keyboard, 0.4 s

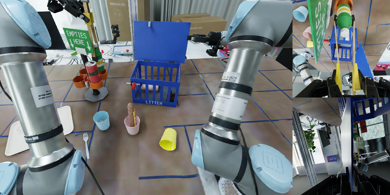R 231 320 833, -100 -2 9, -8 -20 -98, 13. L -285 202 784, 70 70 -14, 12 7 99, 43. Camera 651, -1 68 73, 100 2 0

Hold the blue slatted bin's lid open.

R> x1 L> a1 f12 w1 x40
